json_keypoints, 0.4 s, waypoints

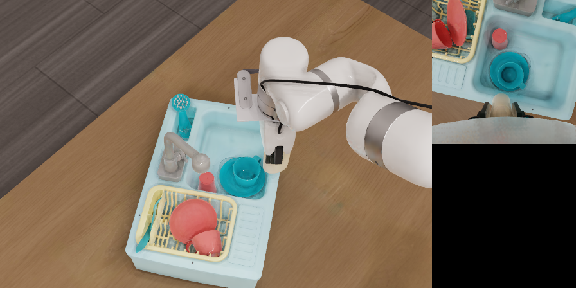R 501 -147 192, -1 -1 -100, 71 -70 0, 29. Camera 132 411 1243, 37 -39 -84, -73 -68 0
{"arm": {"points": [502.2, -145.7, 312.1, 483.9, -129.9, 192.1, 518.5, -163.9, 192.2]}}

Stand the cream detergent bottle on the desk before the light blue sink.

{"arm": {"points": [353.5, -135.3, 274.6, 346.9, -128.5, 154.6, 358.9, -144.5, 154.7]}}
